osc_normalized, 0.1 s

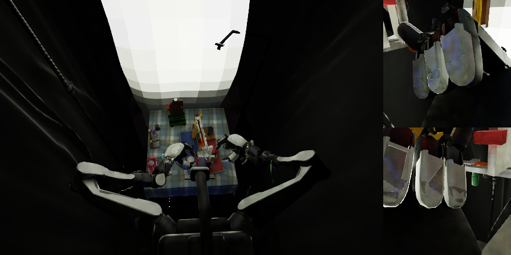R 344 -142 109, -30 89 -34, -95 -31 0, 58, tips 39 116 72, 44 35 86, 26 79 3, 39 82 -12, 57 74 -22. L 299 10 158, -5 -92 -38, 100 -6 0, 32, tips 23 -101 81, 24 -48 85, 19 -76 14, 35 -76 4, 52 -75 -7. Camera -126 46 1162, 52 -3 -85, -4 -100 1

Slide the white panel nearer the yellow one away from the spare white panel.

[0.000, 0.000, 0.000, 0.000, 0.000, 0.000, -0.16, 0.000, 0.000, 0.000, 0.000, 0.000, 0.000, 0.000, 0.000, 0.000, 0.000, 0.000, 0.000, 0.000, 0.000, 0.000, -0.005, -0.014, -0.016, -0.043, -0.001, 0.009, 0.36, 0.000, 0.000, 0.000, 0.000, 0.000, 0.000, 0.000, 0.000, 0.000, 0.000, 0.000, 0.000, 0.000, 0.000, 0.000]
